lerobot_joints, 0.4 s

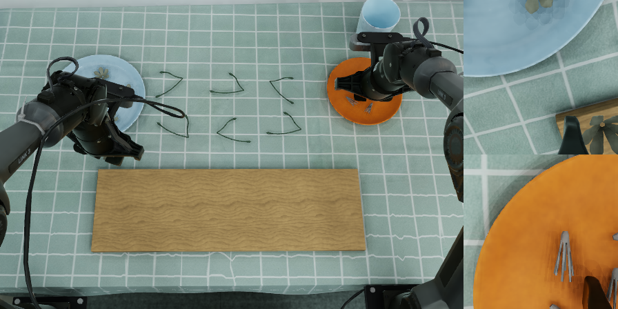R joints 4 118 -69 -2 31 2, 418 -282 16, 28 -2 -96, -5 -100 0, 19. L joints -18 103 -58 0 53 0, 284 199 58, -2 1 -100, -36 -93 0, 33. Camera -2 10 847, 34 -3 -94, -3 -100 2
{"right_j1.pos": 3.8, "right_j2.pos": 118.3, "right_j3.pos": -69.3, "right_j4.pos": -2.3, "right_j5.pos": 31.2, "right_j6.pos": 2.3, "right_grip.pos": 19, "left_j1.pos": -18.2, "left_j2.pos": 102.9, "left_j3.pos": -58.3, "left_j4.pos": 0.3, "left_j5.pos": 52.9, "left_j6.pos": -0.2, "left_grip.pos": 33}

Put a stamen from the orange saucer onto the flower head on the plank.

{"right_j1.pos": 3.8, "right_j2.pos": 118.5, "right_j3.pos": -69.2, "right_j4.pos": -2.4, "right_j5.pos": 31.4, "right_j6.pos": 2.4, "right_grip.pos": 19, "left_j1.pos": -24.8, "left_j2.pos": 99.6, "left_j3.pos": -45.8, "left_j4.pos": -0.5, "left_j5.pos": 42.4, "left_j6.pos": -1.0, "left_grip.pos": 21}
